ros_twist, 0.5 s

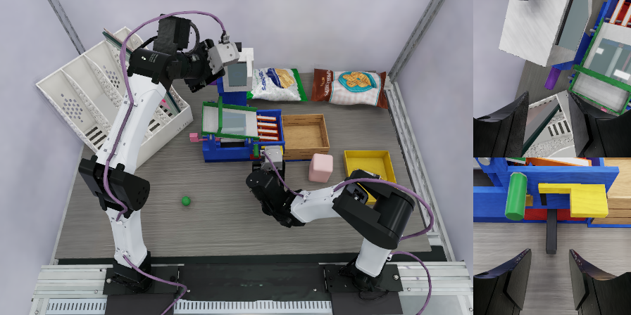R 318 -54 64, 93 2 -37, 2 -100 0, 42. L 477 110 327, 58 -52 -63, -82 -34 -47, 44. Camera -140 21 964, 49 2 -87, -1 -100 -2

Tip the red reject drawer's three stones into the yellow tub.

right_twist: {linear: {x: 0.001, y: 0.000, z: 0.000}, angular: {x: 0.00, y: 0.00, z: 0.00}}
right_gripper: {position: 0.041}
left_twist: {linear: {x: 0.075, y: 0.098, z: -0.076}, angular: {x: -0.32, y: -0.28, z: -0.67}}
left_gripper: {position: 0.046}
